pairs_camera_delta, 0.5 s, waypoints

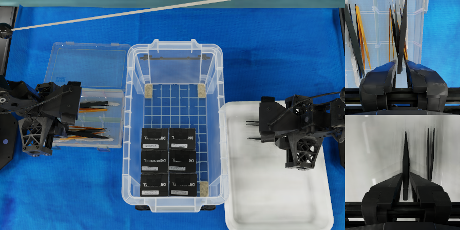R 244 56 764, -23 27 93, 9 -95 29, 10. L -242 38 759, 30 41 86, -2 91 -42, 13. Camera 766, -1 -30 -95

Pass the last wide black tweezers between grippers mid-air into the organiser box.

R: position x=+9 y=-5 z=-16 rotation rx=+0.2 ry=+2.5 rz=-1.1 grip=-10 | L: position x=-1 y=-13 z=-33 rotation rx=+0.1 ry=+0.3 rz=+0.5 grip=-1
